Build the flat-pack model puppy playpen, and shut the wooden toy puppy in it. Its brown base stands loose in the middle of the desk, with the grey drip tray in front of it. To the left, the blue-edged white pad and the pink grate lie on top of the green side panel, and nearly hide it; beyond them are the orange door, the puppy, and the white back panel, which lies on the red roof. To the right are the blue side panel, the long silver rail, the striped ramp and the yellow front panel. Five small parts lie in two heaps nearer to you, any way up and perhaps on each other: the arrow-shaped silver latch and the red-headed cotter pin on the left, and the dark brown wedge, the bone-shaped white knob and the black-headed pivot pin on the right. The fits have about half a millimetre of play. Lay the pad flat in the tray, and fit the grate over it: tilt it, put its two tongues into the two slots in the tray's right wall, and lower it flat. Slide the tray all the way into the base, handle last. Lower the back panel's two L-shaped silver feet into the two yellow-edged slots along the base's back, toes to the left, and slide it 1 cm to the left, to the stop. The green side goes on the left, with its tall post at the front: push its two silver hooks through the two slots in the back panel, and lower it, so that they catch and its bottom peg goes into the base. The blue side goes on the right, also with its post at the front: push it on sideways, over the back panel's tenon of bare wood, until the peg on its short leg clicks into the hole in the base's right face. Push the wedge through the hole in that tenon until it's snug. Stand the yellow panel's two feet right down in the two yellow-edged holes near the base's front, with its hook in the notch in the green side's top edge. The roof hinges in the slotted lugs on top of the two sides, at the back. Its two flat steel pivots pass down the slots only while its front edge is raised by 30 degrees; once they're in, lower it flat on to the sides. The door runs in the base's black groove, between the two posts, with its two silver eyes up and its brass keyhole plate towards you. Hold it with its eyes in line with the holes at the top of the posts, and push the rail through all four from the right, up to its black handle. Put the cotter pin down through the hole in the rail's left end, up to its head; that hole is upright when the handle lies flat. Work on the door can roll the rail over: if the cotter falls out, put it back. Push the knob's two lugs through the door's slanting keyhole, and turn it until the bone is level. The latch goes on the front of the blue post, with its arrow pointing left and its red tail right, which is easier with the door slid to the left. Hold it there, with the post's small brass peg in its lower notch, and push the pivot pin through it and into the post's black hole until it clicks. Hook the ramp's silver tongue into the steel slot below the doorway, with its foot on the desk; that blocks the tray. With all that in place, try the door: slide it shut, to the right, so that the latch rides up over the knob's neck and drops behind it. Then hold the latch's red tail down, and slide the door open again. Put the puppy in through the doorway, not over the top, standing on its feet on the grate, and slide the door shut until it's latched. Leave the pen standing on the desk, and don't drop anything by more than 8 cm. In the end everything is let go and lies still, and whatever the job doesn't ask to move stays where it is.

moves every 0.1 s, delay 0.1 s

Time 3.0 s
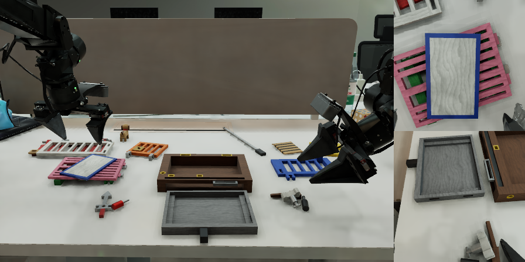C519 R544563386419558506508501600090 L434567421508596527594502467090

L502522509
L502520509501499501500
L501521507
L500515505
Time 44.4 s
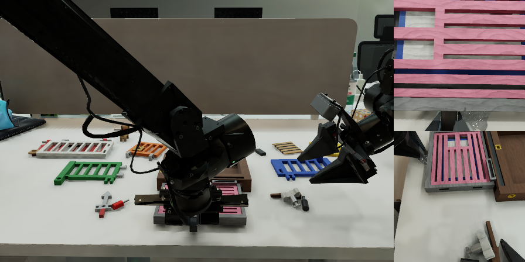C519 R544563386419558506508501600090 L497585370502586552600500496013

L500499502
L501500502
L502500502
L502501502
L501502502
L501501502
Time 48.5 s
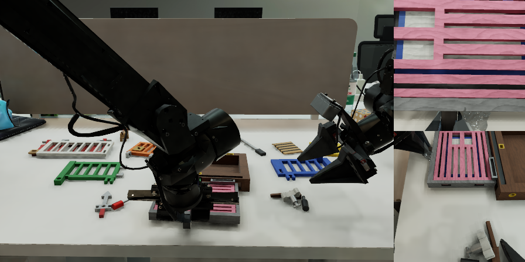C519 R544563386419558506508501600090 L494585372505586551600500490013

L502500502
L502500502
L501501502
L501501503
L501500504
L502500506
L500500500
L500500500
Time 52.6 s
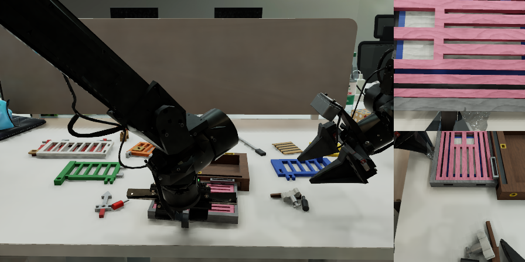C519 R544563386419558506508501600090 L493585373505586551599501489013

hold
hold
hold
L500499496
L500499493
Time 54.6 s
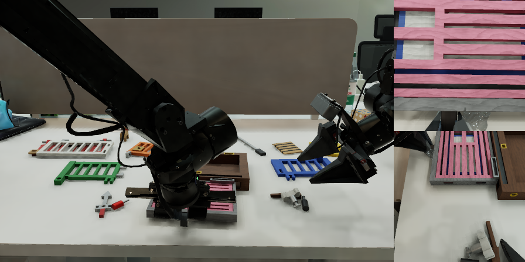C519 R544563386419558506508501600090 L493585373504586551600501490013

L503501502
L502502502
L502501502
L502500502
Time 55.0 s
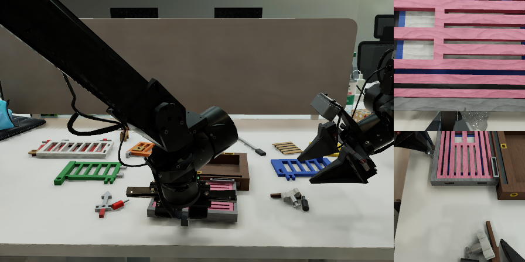C519 R544563386419558506508501600090 L493585373504586551600501490013

L502500505
L502500508
L503500508
L503500508
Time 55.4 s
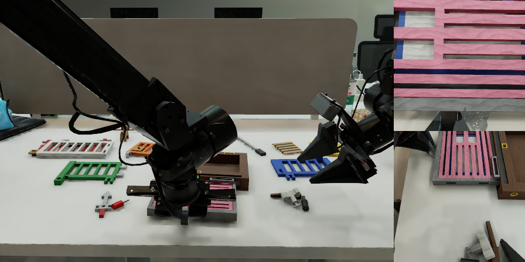C519 R544563386419558506508501600090 L493585374504586550600501490013

L500500500500500500490
L500500500
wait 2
L501501497
L501502495501502500490
L501502493501503499490
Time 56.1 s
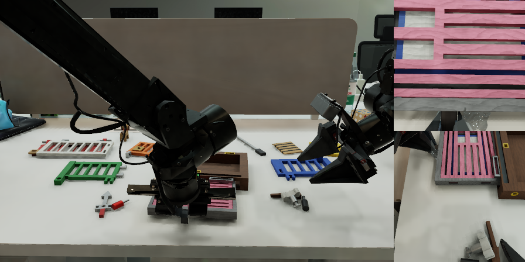C519 R544563386419558506508501600090 L493585375504586551600501490013

L501502493500503499490
L502502497
L503501500500502499490
L502502500
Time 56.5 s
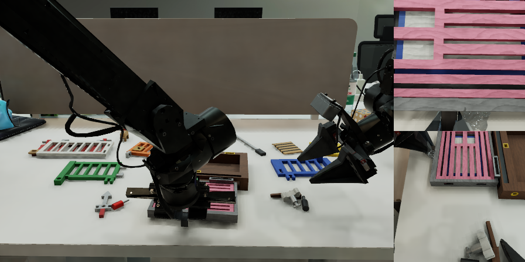C519 R544563386419558506508501600090 L493585373505586551599501489013

L502502499
L502502499
L501502499
L501502499
L501502499
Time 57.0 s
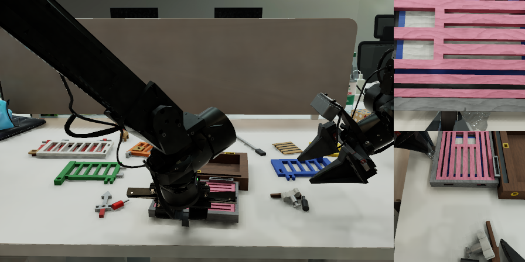C519 R544563386419558506508501600090 L493585374506585552599500488013

hold
hold
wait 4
L500500500500501501490
L500500502
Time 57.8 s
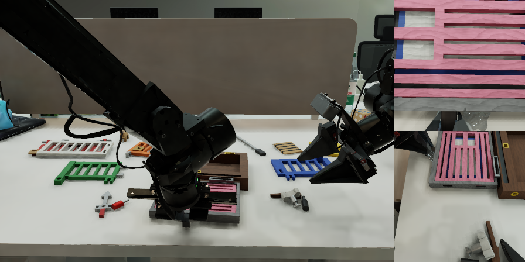C519 R544563386419558506508501600090 L494585373507586551599500487013

L499499504
L501498503
L502497503
L502498502
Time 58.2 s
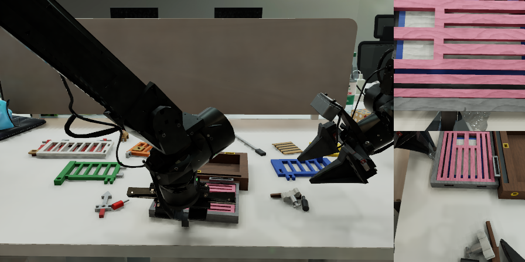C519 R544563386419558506508501600090 L493585374507586551599500486013

L502499501
L501500501
L500500502
L500499502
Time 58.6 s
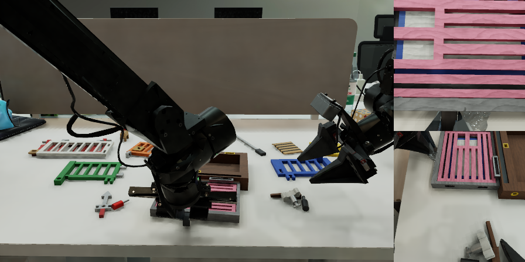C519 R544563386419558506508501600090 L494586374507586551599501486013

L501499502
L501499505
L502498508
L500500500
L500500500
hold
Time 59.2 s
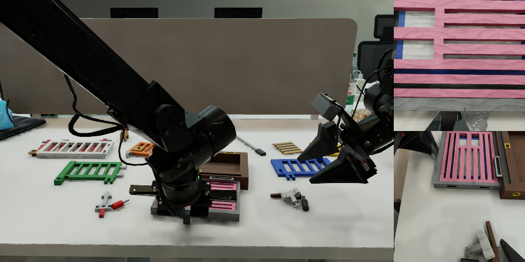C519 R544563386419558506508501600090 L494585375507586551599501486013

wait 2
L500499497
L500498494
L499499494
L500498497
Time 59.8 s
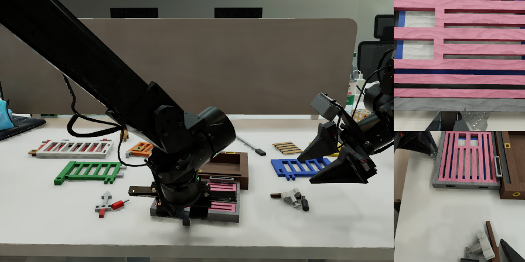C519 R544563386419558506508501600090 L494586375507586551599501486013

L500497501500498499490
L500497502
L500497501
L501498501
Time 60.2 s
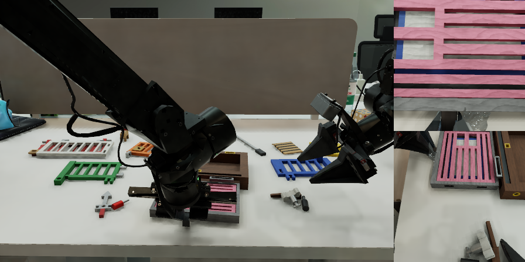C519 R544563386419558506508501600090 L494585374506586551599501486013

L501498501
L501498501
L500498500
hold
hold
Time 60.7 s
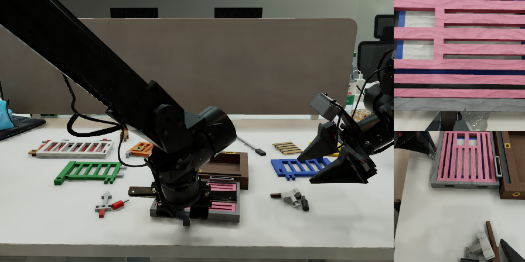C519 R544563386419558506508501600090 L494585374507586551599500487013

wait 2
L500499501
hold
L500499502
L500499503
L500499503
L501499503
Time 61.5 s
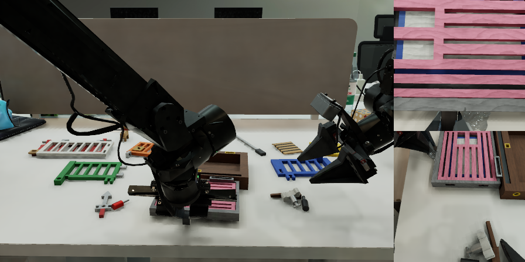C519 R544563386419558506508501600090 L494585374507586551599500487013

L502499503
L503500503
L503501504
L502501504
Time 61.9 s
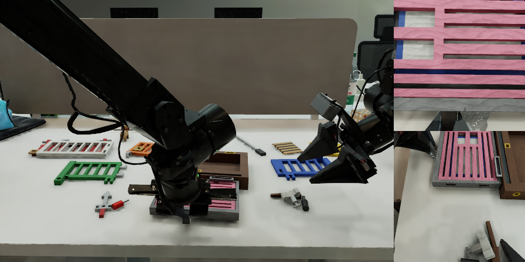C519 R544563386419558506508501600090 L494585375506586550599500487013

L501500504
L501500503
L502500506
L503500509
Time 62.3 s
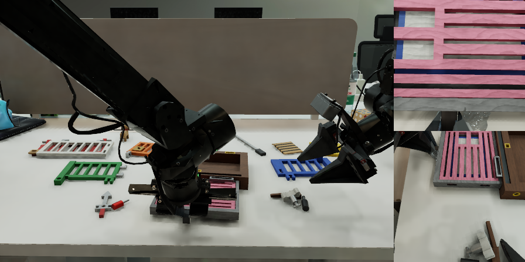C519 R544563386419558506508501600090 L494585375506586550599500487013

L502500508
L502500509
L502499509
L502500508
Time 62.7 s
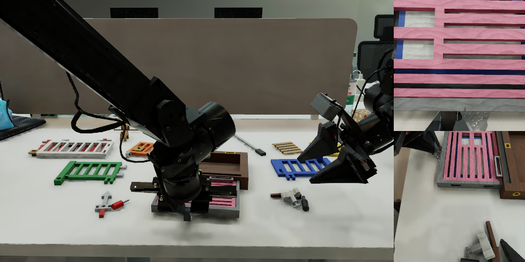C519 R544563386419558506508501600090 L494585377507586550599500487013

L502500505
L501500503
L501500503
L501500503
L501500503
L501500503
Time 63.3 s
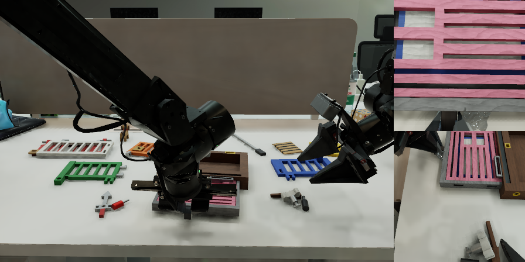C519 R544563386419558506508501600090 L494585378507586550599500487013

L501499502
hold
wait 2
L502499509500501500490
L503499518
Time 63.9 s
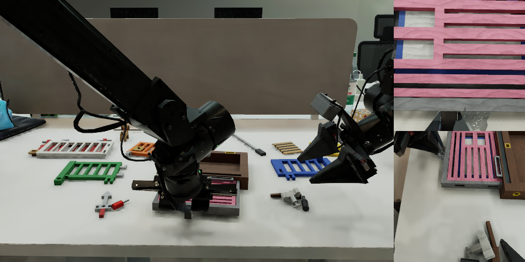C519 R544563386419558506508501600090 L494585379507586550599500487013

L504499523
L504500523
L504500523
L504500523501501500490
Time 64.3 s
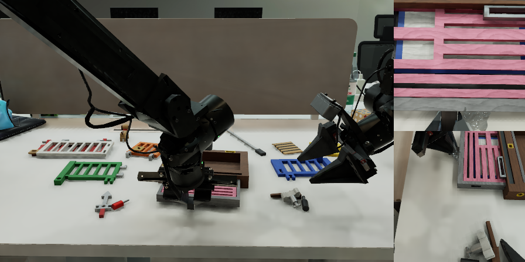C519 R544563386419558506508501600090 L495585387507586550599500486013

L504499523
L504499524
L504499523
L503499520
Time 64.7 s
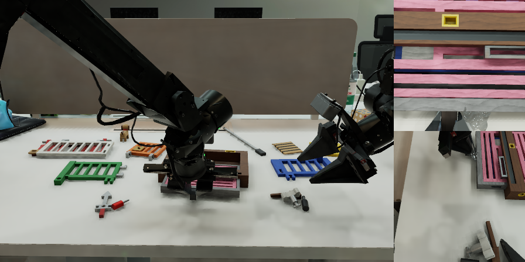C519 R544563386419558506508501600090 L497585396507586551599501487013

L502499514
L502499510
L502499509
L502499509
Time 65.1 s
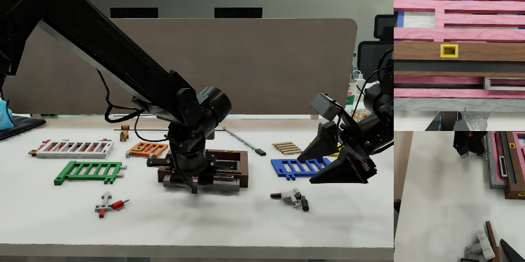C519 R544563386419558506508501600090 L497585402507586551599501486013

L502499507
L501499506
L502499506
L502499506
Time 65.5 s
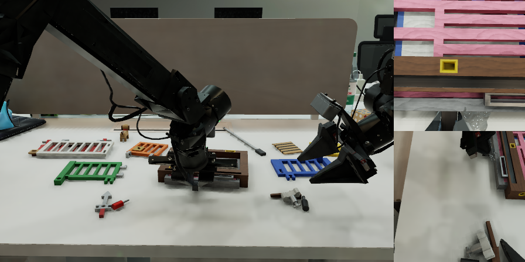C519 R544563386419558506508501600090 L497585405507586551599501486013

L502499506
L501499504
L501499502
hold
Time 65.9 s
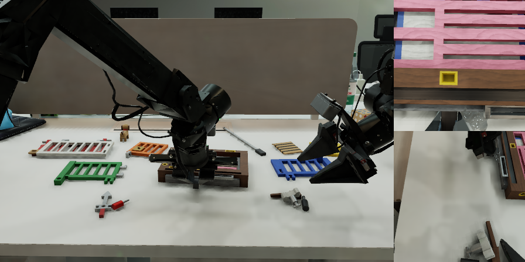C519 R544563386419558506508501600090 L498585407506586551599501486013

hold
L501499501
L501498502
L501498503
L501499504
L502499506
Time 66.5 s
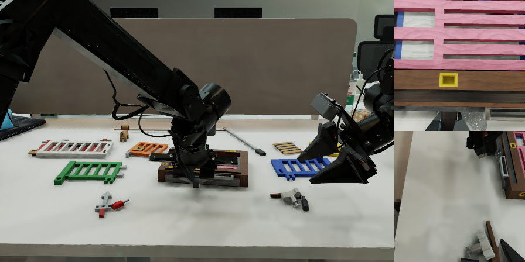C519 R544563386419558506508501600090 L498585407507586551599501486013

L502499506
L501499504
L501499501
L501499501
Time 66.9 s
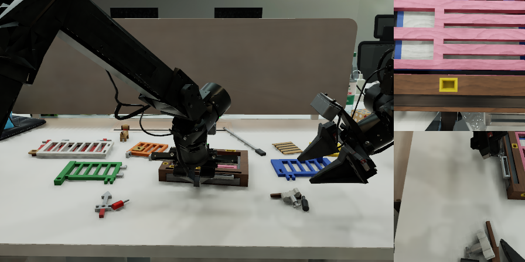C519 R544563386419558506508501600090 L498585409507586551599501486013

L500499501
L501498502
L501499502
L501499503
L501499504
L501499504
L500499503
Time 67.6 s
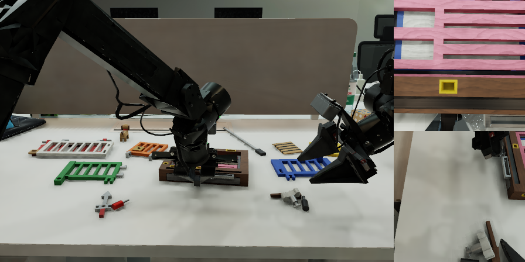C519 R544563386419558506508501600090 L498585410507586551599501486013

L500499501
hold
L500499501
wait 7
L501499501501499499514
L501499501501499499514
L500490495501499499512
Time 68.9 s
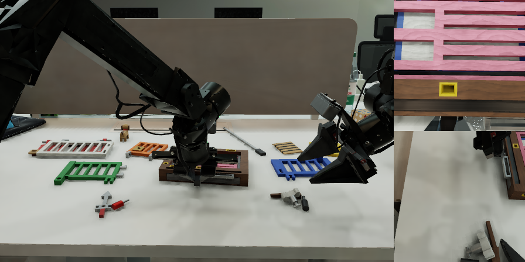C519 R544563386419558506508501600090 L498585410507586551599500485019

L498482489
L504474483501500500500
L509476476501500501500
L515489475500501501536
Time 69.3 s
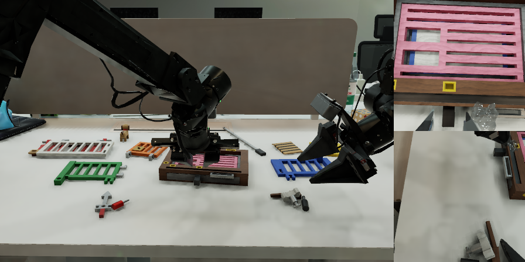C519 R544563386419558506508501600090 L500575410508582557599499487026

L514499480500501501536
L510505486500500501523
L508506489500500501505
L506508489499500502500
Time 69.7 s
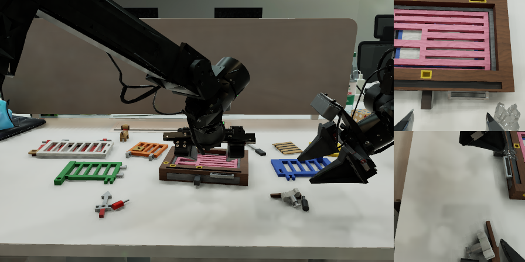C519 R544563386419558506508501600090 L506571405510579561599499486061

L506509488499501502500
L505510489
L504510490498501502500
L504511489498500502500
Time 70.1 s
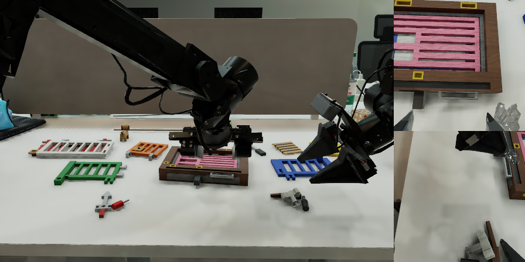C519 R544563386419558506508501600090 L509569404510576564599499486061

L503510490
L501512491497501502500
L498512493496501503500
L497512493496501503500
